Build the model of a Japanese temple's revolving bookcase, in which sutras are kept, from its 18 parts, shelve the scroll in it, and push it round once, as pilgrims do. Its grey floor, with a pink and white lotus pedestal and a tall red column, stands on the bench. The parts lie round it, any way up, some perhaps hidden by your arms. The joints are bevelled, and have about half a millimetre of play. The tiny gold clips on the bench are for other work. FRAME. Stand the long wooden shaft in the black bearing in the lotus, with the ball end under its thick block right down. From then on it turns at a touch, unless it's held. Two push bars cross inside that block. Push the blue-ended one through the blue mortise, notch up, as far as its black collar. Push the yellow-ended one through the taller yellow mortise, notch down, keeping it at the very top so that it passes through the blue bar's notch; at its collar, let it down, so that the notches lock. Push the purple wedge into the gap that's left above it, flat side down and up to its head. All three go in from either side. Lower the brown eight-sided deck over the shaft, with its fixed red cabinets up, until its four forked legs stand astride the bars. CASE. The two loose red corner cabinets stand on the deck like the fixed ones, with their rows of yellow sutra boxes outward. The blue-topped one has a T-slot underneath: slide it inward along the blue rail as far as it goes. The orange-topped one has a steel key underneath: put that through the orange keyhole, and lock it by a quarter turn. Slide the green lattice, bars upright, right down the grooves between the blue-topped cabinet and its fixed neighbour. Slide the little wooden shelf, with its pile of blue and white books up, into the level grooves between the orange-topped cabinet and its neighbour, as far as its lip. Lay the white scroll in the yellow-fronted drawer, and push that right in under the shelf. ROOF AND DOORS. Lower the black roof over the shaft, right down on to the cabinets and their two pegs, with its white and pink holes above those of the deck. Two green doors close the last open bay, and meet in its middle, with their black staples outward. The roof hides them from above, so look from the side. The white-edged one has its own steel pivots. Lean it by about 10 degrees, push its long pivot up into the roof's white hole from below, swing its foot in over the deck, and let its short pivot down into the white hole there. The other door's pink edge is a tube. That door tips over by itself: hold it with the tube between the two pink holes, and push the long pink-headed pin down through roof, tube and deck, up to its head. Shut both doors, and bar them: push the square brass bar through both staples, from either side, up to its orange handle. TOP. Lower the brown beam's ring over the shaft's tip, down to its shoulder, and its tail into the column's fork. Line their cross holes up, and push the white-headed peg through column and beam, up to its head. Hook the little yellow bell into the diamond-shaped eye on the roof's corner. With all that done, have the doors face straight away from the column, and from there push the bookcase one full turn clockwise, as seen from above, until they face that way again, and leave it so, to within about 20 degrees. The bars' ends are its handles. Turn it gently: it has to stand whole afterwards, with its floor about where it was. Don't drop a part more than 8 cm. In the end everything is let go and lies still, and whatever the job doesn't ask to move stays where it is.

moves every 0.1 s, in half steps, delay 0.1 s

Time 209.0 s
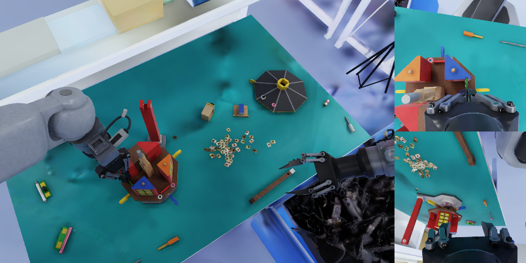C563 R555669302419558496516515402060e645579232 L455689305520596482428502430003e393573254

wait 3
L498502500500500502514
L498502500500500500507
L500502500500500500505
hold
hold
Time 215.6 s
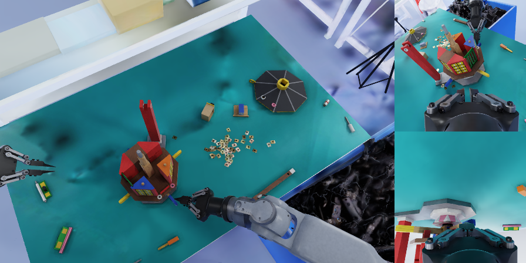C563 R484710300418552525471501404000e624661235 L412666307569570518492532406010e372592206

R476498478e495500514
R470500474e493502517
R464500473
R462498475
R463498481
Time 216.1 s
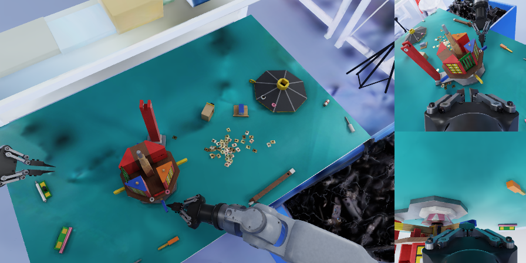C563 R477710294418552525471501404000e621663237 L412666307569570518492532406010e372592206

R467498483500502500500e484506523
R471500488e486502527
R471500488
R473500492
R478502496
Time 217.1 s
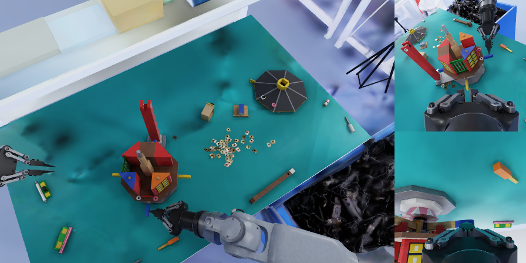C563 R466710290418551526470501404000e615666244 L412666307569570518492532406010e372592206

R506502500
R524492496e527472508
R537480489e542462505
R541474489
R535474487
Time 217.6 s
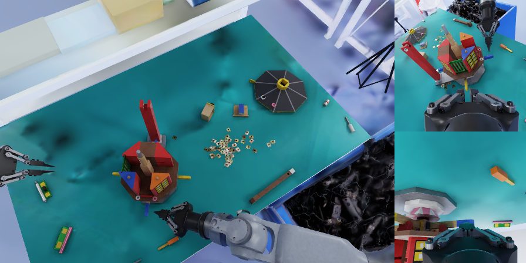C563 R471708289419552526470501405000e618662245 L412666307569570518492532406010e372592206

R523482492500500500532
R512490495500500500532
R506496498500500500526
R504500498500500500508
hold
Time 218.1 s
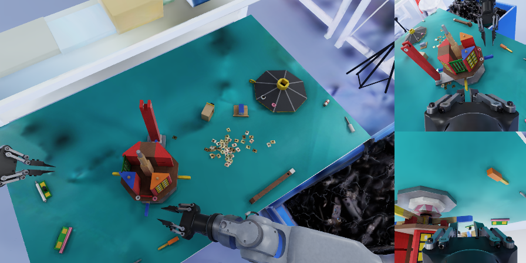C563 R475705288418552526471501404031e624658243 L412666307569570518492532406010e372592206

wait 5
R546500532506508494500e523482484
R628494584520522479500e562444457
R651488598526524476500e568432453
R582486551515512487500e536460475
R517494509
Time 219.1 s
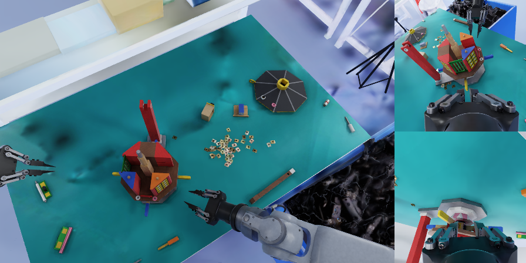C563 R495704301428556541461516409031e632650237 L412666307569570518492532406010e372592206

hold
hold
hold
R500494530504506502500e492512501
R504482605509526507500e470540504
R523470694517550513500e439576507
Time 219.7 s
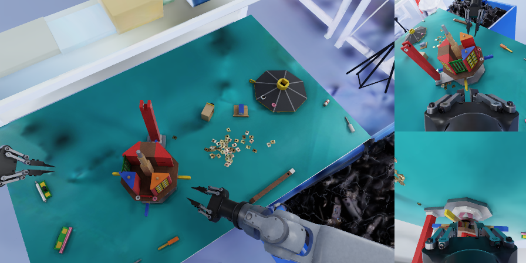C563 R496702306430555546456518412031e630652237 L412666307569570518492532406010e372592206

R556464755519572520500e407602505
R605476773512590523500e382612499
R649508745500598524500e362608495
R676554685488598523500e358592489
R671594616480588521500e367572483
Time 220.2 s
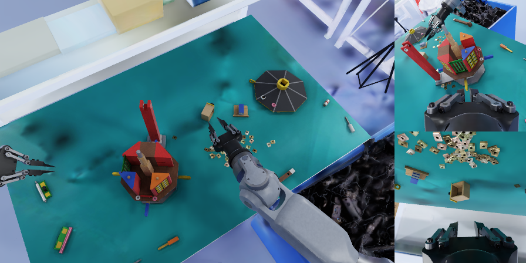C563 R519697365471539587407512464031e606674237 L412666307569570518492532406010e372592206

R634606555477568516500e389550483
R583582517481542511500e429528488
R536540503492516505500e472510496
R510512501
hold
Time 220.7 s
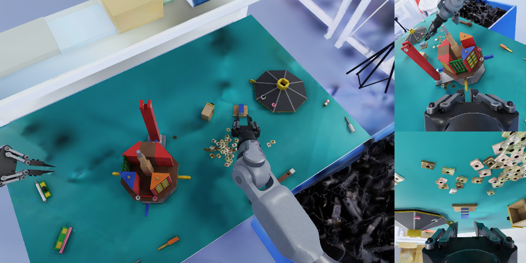C563 R542713376503549587400500504031e586684234 L412666307569570518492532406010e372592206

hold
hold
R503516516
R503532534
R503536538
R501532534e505488537
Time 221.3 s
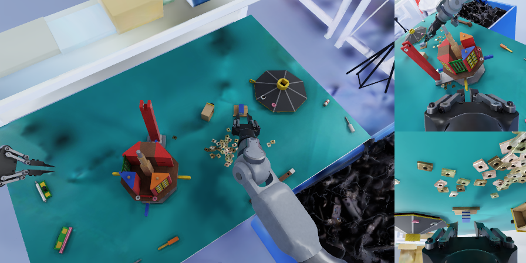C563 R543717380503549587400500504031e585684237 L412666307569570518492532406010e372592206

R500524526e509488533
R504516520
R501510510
R500506506
R498502504500498500468
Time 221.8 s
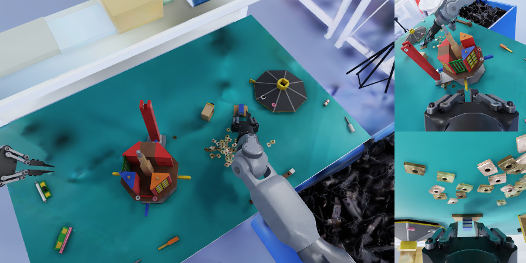C563 R544721385504549587400500504031e586682242 L412666307569570518492532406010e372592206

R496500502500500500468
R498500500500500500478
R498500500500500500483e506496504
R498500500500500500483
R500500500500500498483
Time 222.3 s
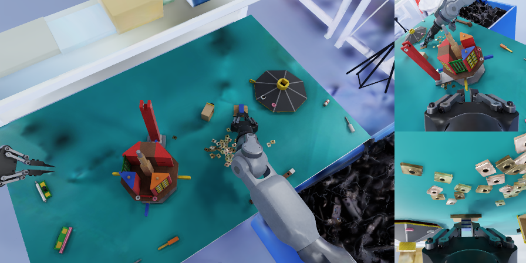C563 R543722385503549587400500504017e586682242 L412666307569570518492532406010e372592206

R500488500
R500478500
R500446502
R502420504
R500436506
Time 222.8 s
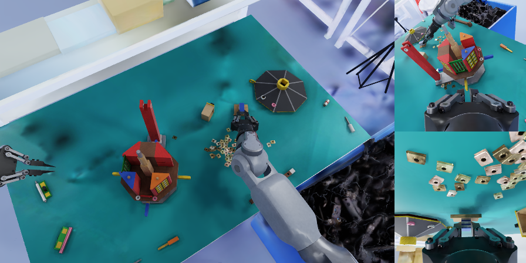C563 R543716385504551586400501504017e587682243 L412666307569570518492532406010e372592206

R498472504e513492509
Re514494505
hold
hold
hold
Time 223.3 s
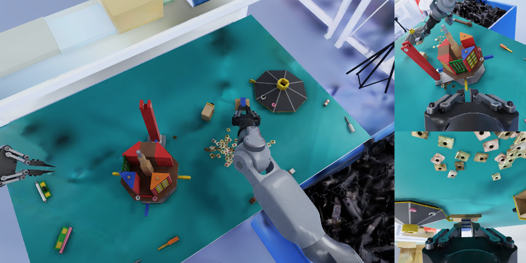C563 R543711386504550587400501504017e589680245 L412666307569570518492532406010e372592206

hold
R496494502500498502490e506498502
R486484505504492502490e512494505
R469470510508482501490e521490508
R453458510510474501490e529484512
R437446509512468501490e537478517
R426438502514462501490e545472520
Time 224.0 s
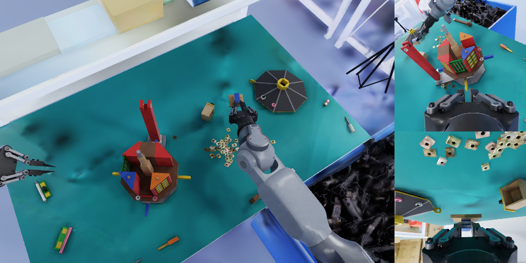C563 R535704387490545589401499490017e593678246 L412666307569570518492532406010e372592206

R415438489514454499490e551468518
R410440473514450499490e555464516
R407444453512446497490e557458517
R411454433508442495490e559454515
R416462415506442494490e559450515
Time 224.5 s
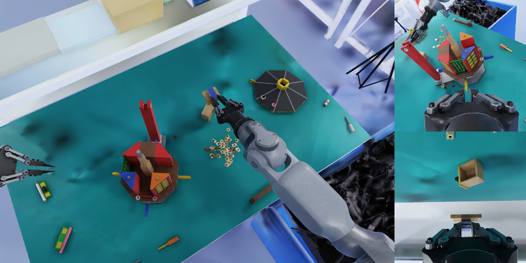C563 R512690380452536580415502448017e606669250 L412666307569570518492532406010e372592206

R428474400505442492490e559446511
R439486383501442490490e558446509
R458496374499444490490e554444504
R472502367495446490490e550446500
R490512369493450487490e546448498
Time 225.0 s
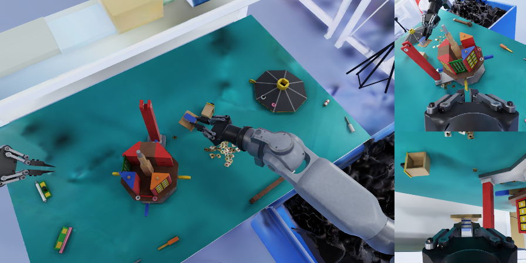C563 R497686351421540546452507412017e621656253 L412666307569570518492532406010e372592206

R502512376493454489490e540450497
R511514387493460489490e535454495
R518512401493466489490e529462494
R519508417493474491490e523468494
R515506439494482494490e516476495
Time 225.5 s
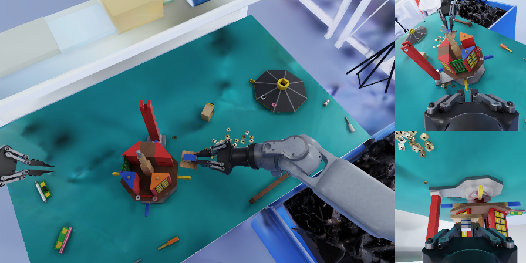C563 R498689322414550512487503401017e630645252 L412666307569570518492532406010e372592206

R509504463496488498490e510486497
R503500484e504494500
hold
hold
hold
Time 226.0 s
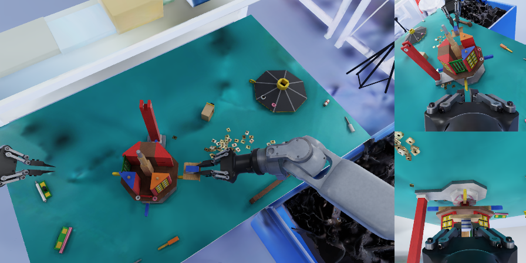C563 R500690316414551505495501400017e632642251 L412666307569570518492532406010e372592206

hold
R488502501
R480504502
R474502502
R486502501
R488502501
R488502501
